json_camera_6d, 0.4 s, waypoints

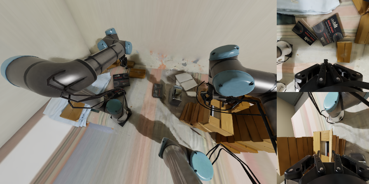R 455 71 455, 45 70 55, -73 -5 68, 49. L -120 -247 786, 26 59 76, 22 -81 55, 1. Camera 760, 0 -60 -80
{"right": {"position": [0.455, 0.071, 0.455], "rotation": [-0.506, 0.708, -0.493, -0.733, -0.052, 0.678], "gripper": 0.049}, "left": {"position": [-0.120, -0.247, 0.786], "rotation": [-0.940, -0.027, 0.341, 0.222, -0.806, 0.548], "gripper": 0.001}}

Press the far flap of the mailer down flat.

{"right": {"position": [0.478, 0.081, 0.445], "rotation": [-0.509, 0.704, -0.495, -0.792, -0.159, 0.590], "gripper": 0.049}, "left": {"position": [-0.119, -0.247, 0.786], "rotation": [-0.940, -0.028, 0.341, 0.223, -0.806, 0.549], "gripper": 0.000}}
